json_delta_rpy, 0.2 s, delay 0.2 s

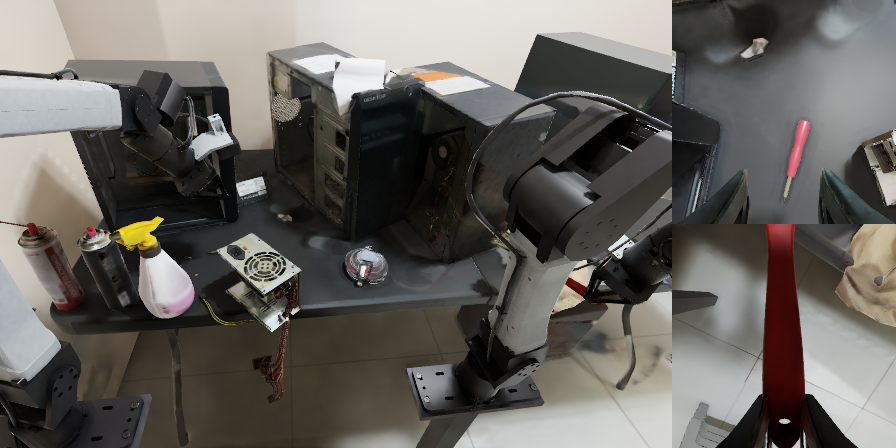R 69 -516 148, 27 3 -96, 48 -87 11, 18. L 363 121 179, 34 -50 -80, -90 -41 -12, 36. Camera -244 -3 566, 77 -15 -62, -14 -99 7

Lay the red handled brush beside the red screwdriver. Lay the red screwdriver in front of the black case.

{"right": {"position": {"x": 9.3, "y": 27.9, "z": 0.5}, "rotation": {"roll": 0.0, "pitch": 0.5, "yaw": 2.7}, "grip": 0.00}, "left": {"position": {"x": -10.7, "y": 13.9, "z": 23.8}, "rotation": {"roll": -2.4, "pitch": -0.2, "yaw": 2.9}, "grip": 0.37}}
